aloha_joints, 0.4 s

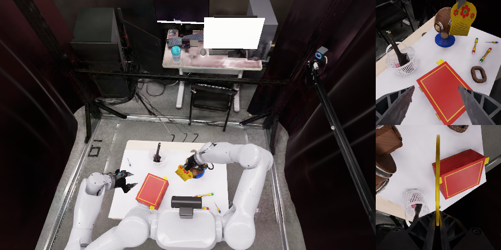R joints 26 -72 -58 -99 -55 -13 -22, 376 38 295, -4 62 -78, -79 46 41, 3. L joints -32 36 37 -119 -26 24 -67, 270 319 333, 37 -55 -75, -82 -57 0, 58. Camera -105 -16 1518, 54 3 -84, 4 -100 -1
[-0.562, 0.636, 0.642, -2.076, -0.451, 0.420, -1.177, 0.74, 0.447, -1.251, -1.020, -1.728, -0.960, -0.224, -0.377, 0.04]

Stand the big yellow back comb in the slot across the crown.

[-0.562, 0.636, 0.642, -2.076, -0.451, 0.420, -1.177, 0.74, 0.584, -1.368, -1.037, -1.680, -1.115, -0.359, -0.440, 0.00]
